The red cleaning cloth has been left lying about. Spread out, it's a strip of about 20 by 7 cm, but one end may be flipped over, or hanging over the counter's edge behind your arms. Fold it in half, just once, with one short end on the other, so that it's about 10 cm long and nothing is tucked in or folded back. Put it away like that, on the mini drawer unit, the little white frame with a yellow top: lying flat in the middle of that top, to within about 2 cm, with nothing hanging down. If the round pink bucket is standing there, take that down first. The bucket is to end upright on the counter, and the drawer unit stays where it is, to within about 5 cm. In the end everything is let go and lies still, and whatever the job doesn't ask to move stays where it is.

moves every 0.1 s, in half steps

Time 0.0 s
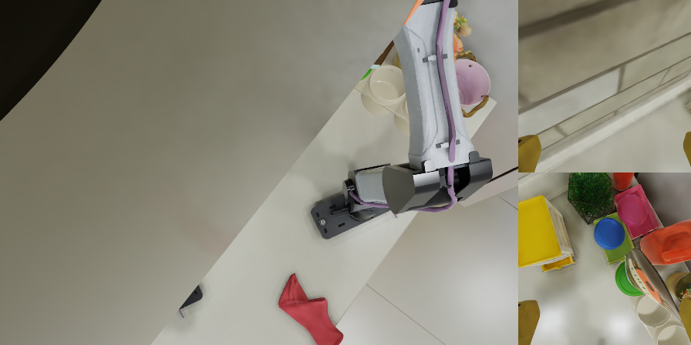C577 R535680357483590541592500540094 L433677310466557575591498542094

R463510460491496500500
R427518422482494501500
R400526386474492499500
R402524370470498500500
R417528365469504497500
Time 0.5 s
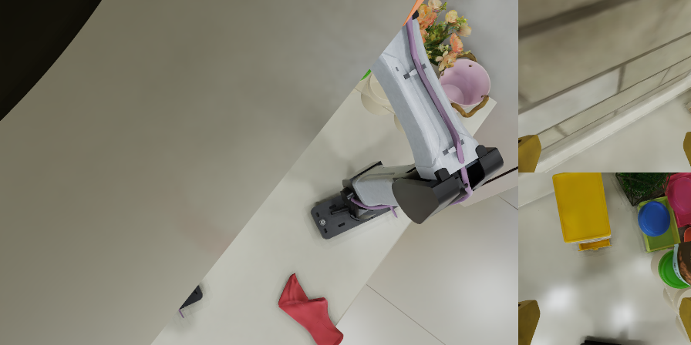C577 R516684341478593528585505552094 L433677310466557575591498542094

R428532366467508494500
R443538361469508491500
R456538358472508490500
R471542354475506487500
R482542352478506486500
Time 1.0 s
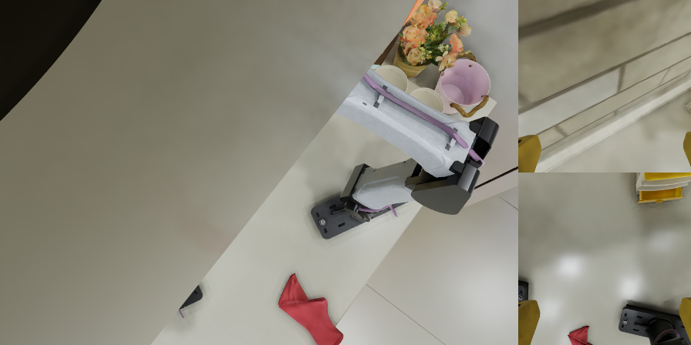C577 R500692311482598509580510559094 L433677310466557575591498542094

R497544352484506482500
R508546357487506481500
R522552361492504479500
R528554366497504477500
R537558367498504479500
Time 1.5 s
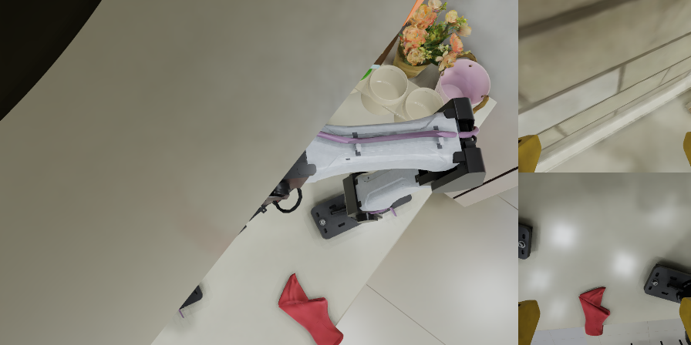C577 R501702279494600500573505568094 L433677310466557575591498542094

R543560373502504481500
R554566377502506486500
R562566379502506490500
R571570385502506496500
R574572391501508498500
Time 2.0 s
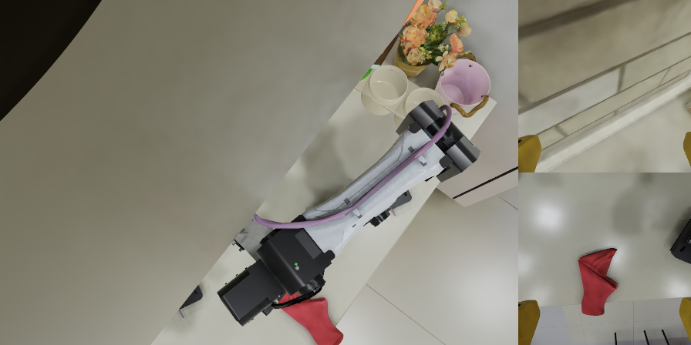C577 R514716252501600501566499575094 L433677310466557575591498542094

R581580400501512498491
R585584406500516500491
R591590413500518500487
R594590417499518502492
R559560445497520501500
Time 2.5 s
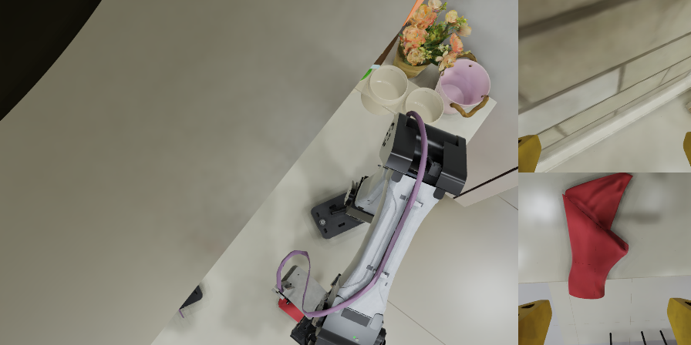C577 R534734234501600502564497577078 L433677310466557575591498542094

R526530472497520501500
R501506494497518501500
R499502506502512501500
R501502513507508499500
R502502516507506499500
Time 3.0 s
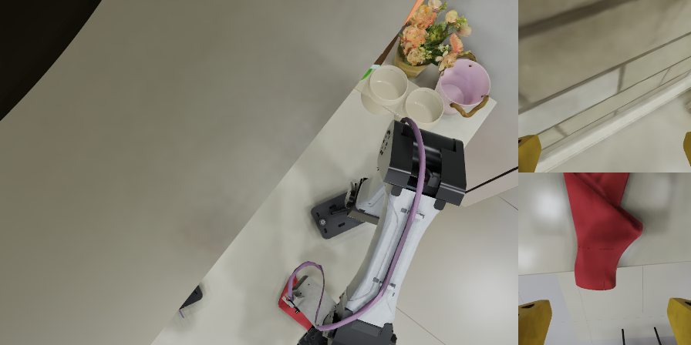C577 R535736230500600498569501573078 L433677310466557575591498542094

R504502517507504499500
R504502517507502499500
R502500514507500499500
R500500511
R499500506
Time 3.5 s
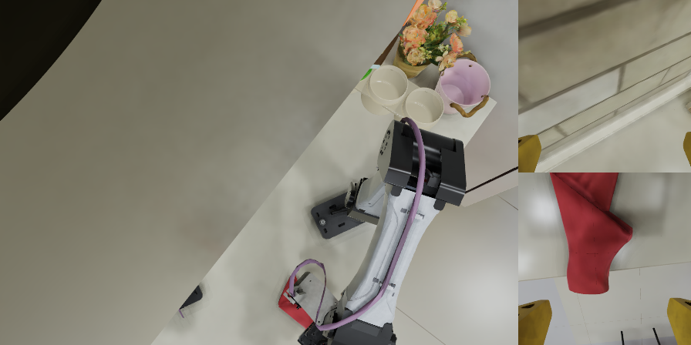C577 R536736232501600501570499572078 L433677310466557575591498542094

hold
hold
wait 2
R499528487499502497500
R501556474498504495500
R501576468496504494500
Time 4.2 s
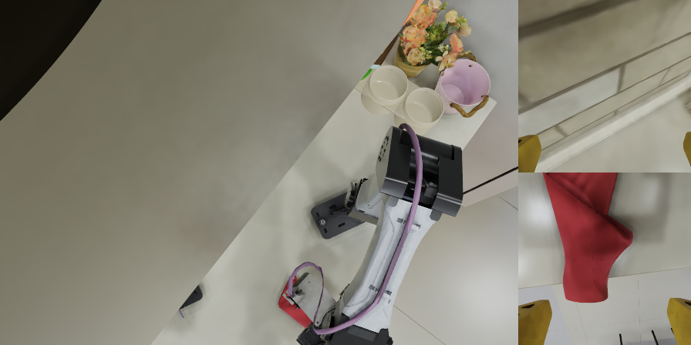C577 R536741232502600505570495571078 L433677310466557575591498542094

R502578461493504495500
R502560461488504497500
R501548463486504496500
R502542470488502497500
R503540477490502498500
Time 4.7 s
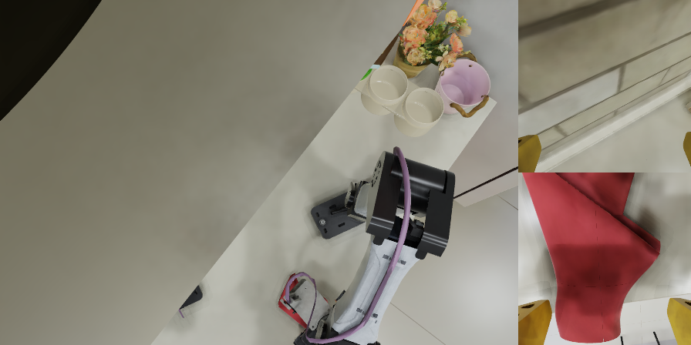C577 R535752229503600504571495571078 L433677310466557575591498542094

R504530482492502499500
R504516482492502499500
R504506482493502497495
R505504485493502497495
R506504487495502496494
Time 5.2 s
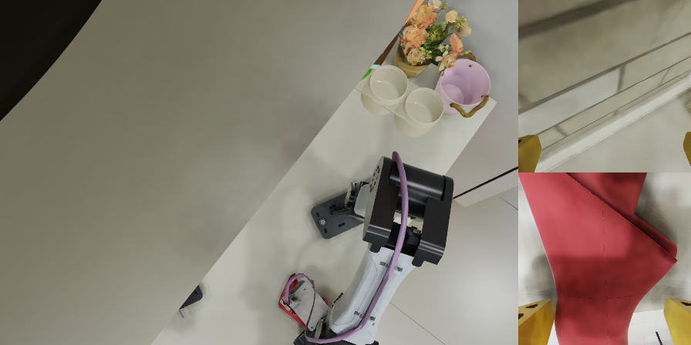C577 R535755228503600502571496570073 L433677310466557575591498542094

R505504489495502496494
R506504492497502497494
R505502493496500498494
R503500497498500499495
hold
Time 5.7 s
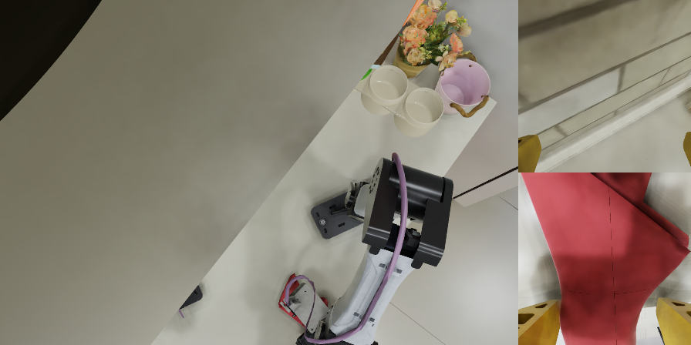C577 R536755227504600500572497570063 L433677310466557575591498542094

hold
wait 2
R499500502500500500495
R499500502500500500495
hold
hold
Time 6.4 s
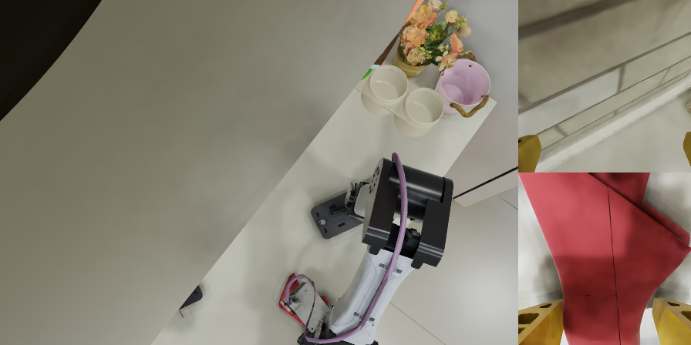C577 R536755227505600500572496570058 L433677310466557575591498542094

hold
hold
R500498500500500500495
R500498500500500500495
hold
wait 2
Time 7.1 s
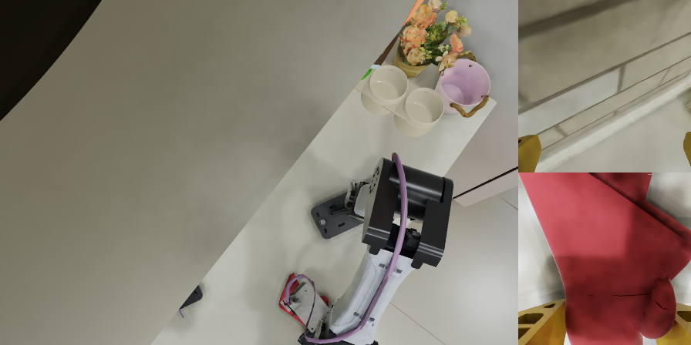C577 R536755227505600500572496570054 L433677310466557575591498542094

hold
R500498500500500500495
R500498500500500500495
R500498500500500500495
R500498500500498500495
hold
